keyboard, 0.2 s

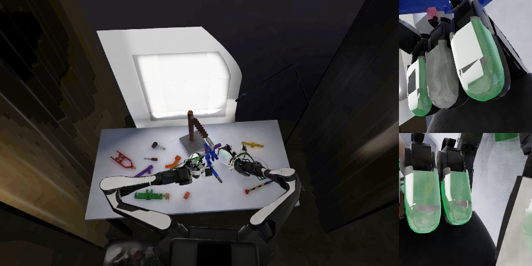R 193 1288 727, 12 94 33, 95 -1 -31, 36, tips 44 107 74, 49 46 80, 24 79 11, 36 79 -5, 51 78 -21. L 18 1038 574, 34 -2 94, 1 100 1, 0, tips 22 -88 63, 22 -60 66, 16 -78 7, 32 -76 -5, 50 -74 -17. Camera 1306, 0 83 56, 100 0 0

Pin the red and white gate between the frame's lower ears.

R> f2 x17 thumb 0 -4 -1 index 0 4 -1
